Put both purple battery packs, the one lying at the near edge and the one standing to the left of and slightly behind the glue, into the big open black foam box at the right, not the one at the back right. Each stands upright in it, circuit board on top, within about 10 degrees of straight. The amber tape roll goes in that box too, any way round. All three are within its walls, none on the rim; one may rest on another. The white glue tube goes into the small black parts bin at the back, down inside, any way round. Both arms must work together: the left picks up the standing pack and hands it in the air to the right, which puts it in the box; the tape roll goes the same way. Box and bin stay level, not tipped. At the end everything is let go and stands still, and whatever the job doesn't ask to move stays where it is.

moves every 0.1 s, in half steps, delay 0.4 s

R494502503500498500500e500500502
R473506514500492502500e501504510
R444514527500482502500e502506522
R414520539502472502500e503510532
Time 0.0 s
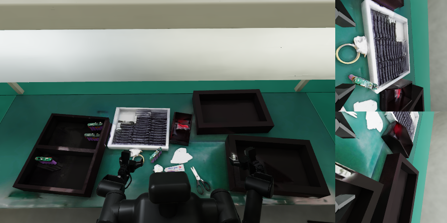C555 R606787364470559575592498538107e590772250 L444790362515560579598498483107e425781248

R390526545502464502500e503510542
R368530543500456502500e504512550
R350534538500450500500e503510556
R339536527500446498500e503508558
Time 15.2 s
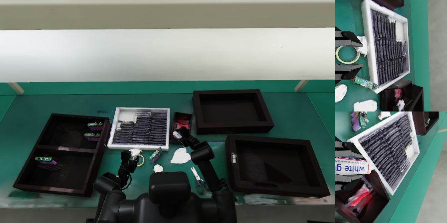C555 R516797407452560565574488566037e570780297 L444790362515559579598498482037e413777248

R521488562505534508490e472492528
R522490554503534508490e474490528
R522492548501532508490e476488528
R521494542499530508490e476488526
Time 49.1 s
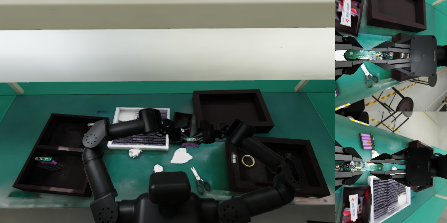C555 R536752371430571505507500600022e624706300 L526753371565576495493500400022e416699342

hold
hold
hold
L500500500500498500540
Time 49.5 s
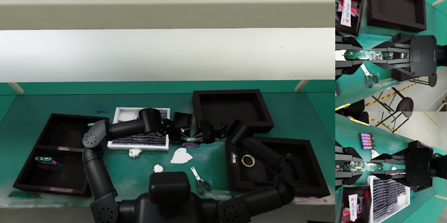C555 R536752371430571505507500600022e624706300 L526753372564576495493500400022e416699342

L500500500500498500540
L498500498498500502540
R502496504 L496504498498500502540
R500496504 L498502498498500502540
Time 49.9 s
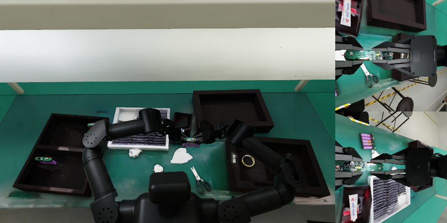C555 R536752371430571505507500600022e624706300 L526753372565576496493501400028e416699342

R500496504 L498504496498502500535
R500496504 L498504496500502500519
R502498504 L498504496500500502508
R502498504 L499506494
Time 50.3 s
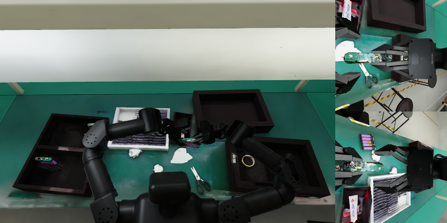C555 R536753371430571504506500600022e624706300 L526753372565576496494500400088e416699342

L500506494
L500504496
L498504496
L484486499
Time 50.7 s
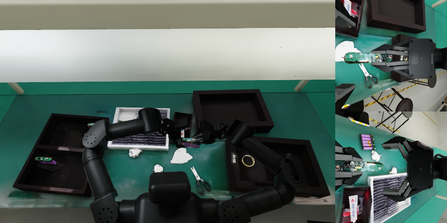C555 R536752371430571504507500600022e624706300 L526753372565576496494500400107e416699342

L472470500
L460452501
L456446498
L460448501
L466456499
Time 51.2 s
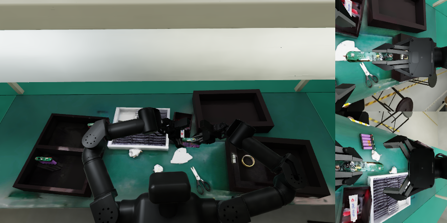C555 R536752371430571505507500600022e624706300 L524750372564576496494500400107e414697341

L480478496
L492496495
L499506494
L498506496
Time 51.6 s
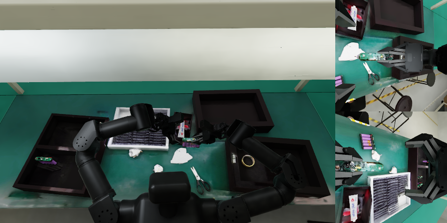C555 R536752371430571505507500600022e624706300 L516739373564576496494500400107e410693337

L498506496
L498504496
L498504496
L498506496
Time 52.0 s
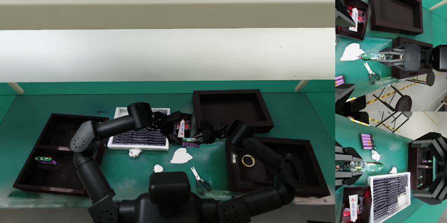C555 R536752371430571505507500600022e624706300 L515738373564576496494500400107e408692337

L498506496
L498506496
L498504496
L498504496
L498504496
L498504496
L498504496
L498504496
L498504496
L498504498
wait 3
R511502509498504502490e502502496
R551510536498520506490e508508481
R611524567495542512490e515516459
R680544585491560513490e521522438
R742564580491574513490e520522425
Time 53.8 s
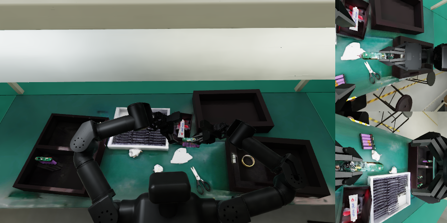C555 R536752372429571505507500600022e625707298 L515739372564577496494500400107e408692336

R796580555491586509490e519520411
R695558518494554503490e511512443
R716562484494556501490e507510440
R783570451496572500490e504510422
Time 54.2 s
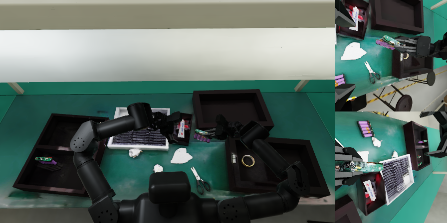C555 R568758388430565530543504590022e627709290 L515739372564577496494500400107e408692336

R739564448492560495490e503508436
R712552417494554496490e499504442
R736542385497560492490e495500435
R698546388493550491490e497500444
